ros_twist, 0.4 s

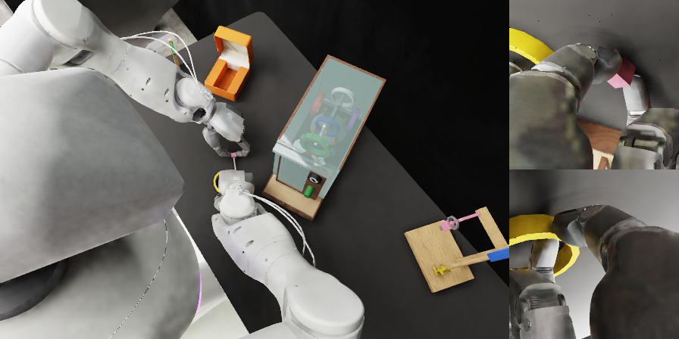R 310 93 10, -13 22 -97, -87 -49 0, 3, tips -42 -86 188, -40 -95 188, -23 -75 100, -5 -78 94, 15 -85 83. L 403 156 10, -14 -25 -96, 88 -48 0, 11, tips -37 87 191, -38 106 191, -17 76 102, 2 79 96, 21 80 84. Camera 180 -208 948, 24 29 -93, 77 -64 0

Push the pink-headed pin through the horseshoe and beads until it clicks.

right_twist: {linear: {x: 0.000, y: 0.000, z: 0.000}, angular: {x: 0.00, y: 0.00, z: 0.00}}
right_gripper: {position: 0.000}
right_thumb: {thumb_x: 0.000, thumb_y: 0.000, thumb_z: 0.000}
right_index: {index_x: 0.000, index_y: 0.000, index_z: 0.000}
right_middle: {middle_x: 0.000, middle_y: 0.000, middle_z: 0.000}
right_ring: {ring_x: 0.000, ring_y: 0.000, ring_z: 0.000}
right_little: {little_x: 0.000, little_y: 0.000, little_z: 0.000}
left_twist: {linear: {x: -0.003, y: -0.010, z: 0.000}, angular: {x: 0.00, y: 0.00, z: -0.05}}
left_gripper: {position: 0.000}
left_thumb: {thumb_x: 0.000, thumb_y: 0.000, thumb_z: 0.000}
left_index: {index_x: 0.000, index_y: 0.000, index_z: 0.000}
left_middle: {middle_x: 0.000, middle_y: 0.000, middle_z: 0.000}
left_ring: {ring_x: 0.000, ring_y: 0.000, ring_z: 0.000}
left_little: {little_x: 0.000, little_y: 0.000, little_z: 0.000}
